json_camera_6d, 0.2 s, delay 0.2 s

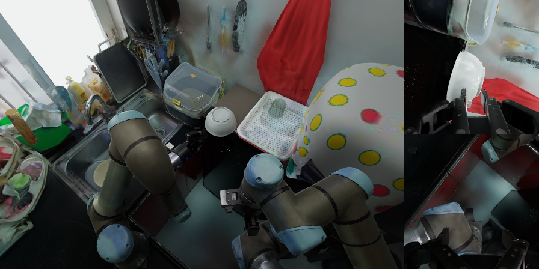R 139 253 711, 3 57 82, -4 -82 57, 87. L 9 -3 1016, 67 -61 42, -21 -69 -69, 27. Camera 1229, -3 -57 -82
{"right": {"position": [0.139, 0.253, 0.711], "rotation": [-0.999, 0.049, -0.003, -0.042, -0.819, 0.573], "gripper": 0.087}, "left": {"position": [0.009, -0.003, 1.016], "rotation": [-0.715, -0.375, 0.590, -0.206, -0.694, -0.690], "gripper": 0.027}}

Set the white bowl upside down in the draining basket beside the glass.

{"right": {"position": [0.139, 0.253, 0.711], "rotation": [-0.999, 0.050, -0.005, -0.044, -0.819, 0.572], "gripper": 0.087}, "left": {"position": [0.009, -0.032, 0.989], "rotation": [-0.761, -0.155, 0.630, -0.147, -0.905, -0.399], "gripper": 0.027}}
